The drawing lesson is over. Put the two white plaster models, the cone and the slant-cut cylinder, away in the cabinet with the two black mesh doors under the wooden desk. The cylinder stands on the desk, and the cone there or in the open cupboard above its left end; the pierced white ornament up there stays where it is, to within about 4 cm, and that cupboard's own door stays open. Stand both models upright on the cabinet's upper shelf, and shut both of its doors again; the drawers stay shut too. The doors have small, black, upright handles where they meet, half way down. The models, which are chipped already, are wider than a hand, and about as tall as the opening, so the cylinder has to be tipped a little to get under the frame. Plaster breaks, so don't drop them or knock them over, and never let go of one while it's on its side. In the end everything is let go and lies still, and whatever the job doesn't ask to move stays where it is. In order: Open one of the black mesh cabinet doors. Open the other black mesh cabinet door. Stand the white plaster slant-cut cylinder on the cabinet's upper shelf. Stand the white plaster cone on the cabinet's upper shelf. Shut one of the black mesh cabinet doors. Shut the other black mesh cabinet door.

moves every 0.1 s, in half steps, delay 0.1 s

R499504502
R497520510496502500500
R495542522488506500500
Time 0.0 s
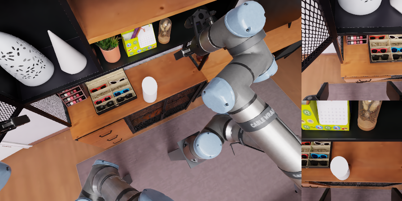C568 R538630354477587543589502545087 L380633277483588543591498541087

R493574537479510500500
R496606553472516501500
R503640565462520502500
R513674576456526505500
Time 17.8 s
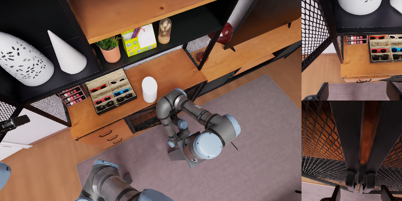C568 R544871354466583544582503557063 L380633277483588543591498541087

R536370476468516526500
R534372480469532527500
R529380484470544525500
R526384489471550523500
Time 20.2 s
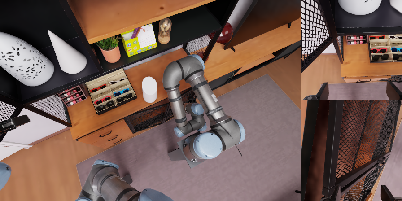C568 R553795354470588537557548433063 L380633277483588543591498541087

R482478515497528501500
R488486509498520499500
R490490506500514500500
R493494505500510500500
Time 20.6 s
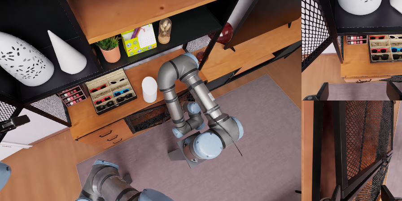C568 R551791356474588540547547425063 L380633277483588543591498541087

R493494505500510500500
R493494505500508500500
R494494503500508500500
R494494503500508500500
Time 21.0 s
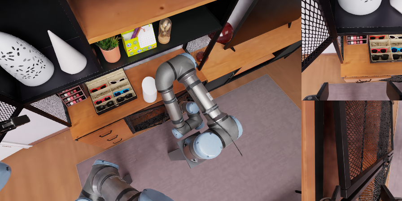C568 R550791357476588541544547423063 L380633277483588543591498541087

R494496503501508498500
R495496504501508498500
R495496504501508498500
R495494504500506500500
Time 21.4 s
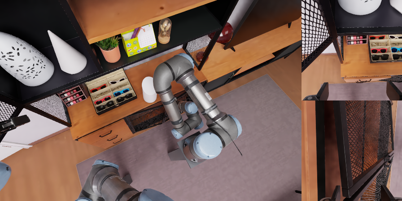C568 R549790357478588542541547422063 L380633277483588543591498541087

R495494504500506500500
R496496503
R497496501
hold
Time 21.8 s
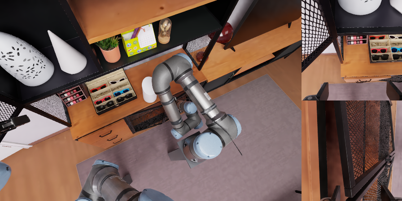C568 R548790358479588542539547421063 L380633277483588543591498541087

hold
hold
hold
hold
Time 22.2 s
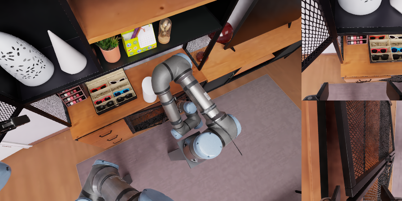C568 R548790358479588542539547421063 L380633277483588543591498541087

R497510505
R494522511
R491532516
R491540520
R492540518
R492542518
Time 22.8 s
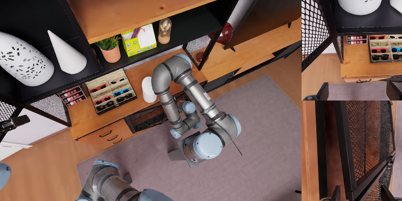C568 R547792360479588543539547421063 L380633277483588543591498541087

R492544518
R491538516
R504528505498500499500
R517520494496498498500
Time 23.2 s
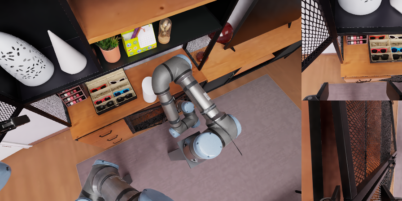C568 R546797362479588543539547421063 L380633277483588543591498541087

R528514483495494497500
R536510476495492497500
R540510474495492497500
R534508475495492497500
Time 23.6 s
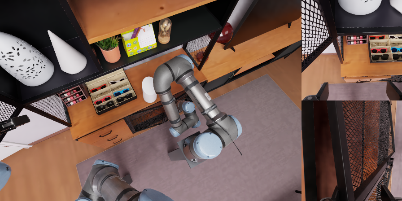C568 R549799361479589541541546421063 L380633277483588543591498541087

R537504479495492497500
R539504483495492497500
R544502483493492496500
R545502484493492496500
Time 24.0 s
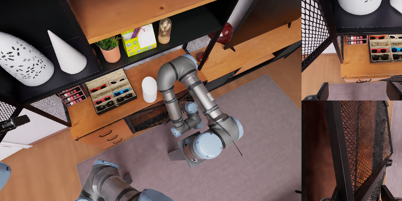C568 R553799358479590538544543421063 L380633277483588543591498541087

R546500487493492496500
R548500488493490496500
R548500488495490497500
R540500490495492497500
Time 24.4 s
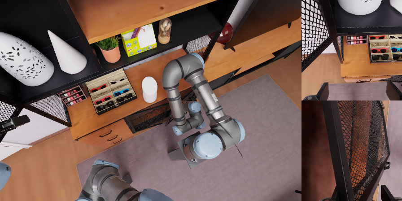C568 R559799356480592535547540422063 L380633277483588543591498541087

R541500493495492497500
R541500495495492497500
R544500499495492497500
R546500500495492497500
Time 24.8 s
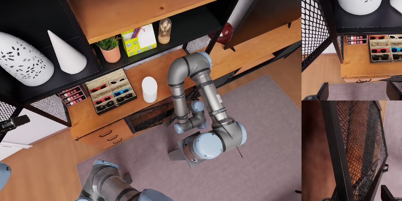C568 R564799355480593532551538422063 L380633277483588543591498541087

R547500501495492497500
R549500502495492497500
R549500502495490497500
R545500502495492497500
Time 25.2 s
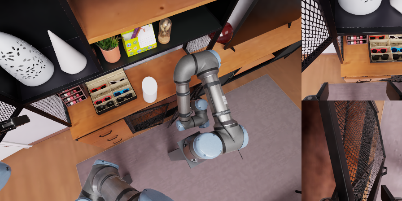C568 R570799355480594529554535423063 L380633277483588543591498541087

R544500504496490495500
R545500504496490495500
R547500505496490495500
R549498506496490495500
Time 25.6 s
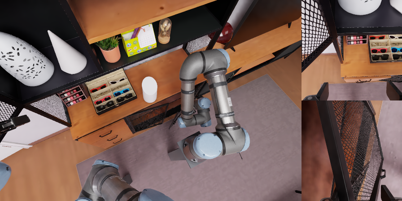C568 R575799355481595526557532425063 L380633277483588543591498541087

R549498506494490494500
R549498506494490494500
R549500506494490494500
R543500505495490497500
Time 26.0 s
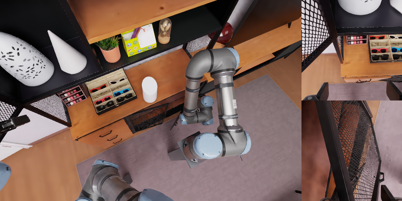C568 R581799355482596523561529426063 L380633277483588543591498541087

R544500508495490497500
R544500508494490494500
R545500509494488494500
R547498510495488493500
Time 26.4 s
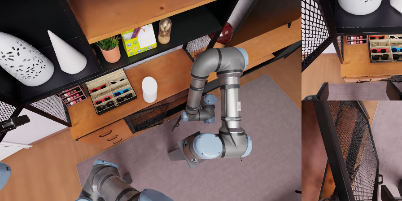C568 R586799356483597520565526428063 L380633277483588543591498541087

R549498511495488493500
R551498512493486492500
R551498512493486492500
R544500511494488494500
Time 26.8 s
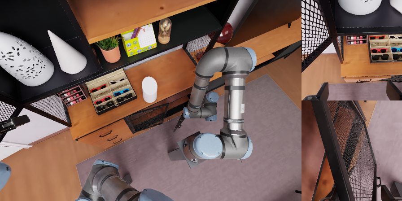C568 R592799357485598516569522431063 L380633277483588543591498541087

R544500511494488494500
R544500511494488494500
R547500510494488494500
R549498511495486493500
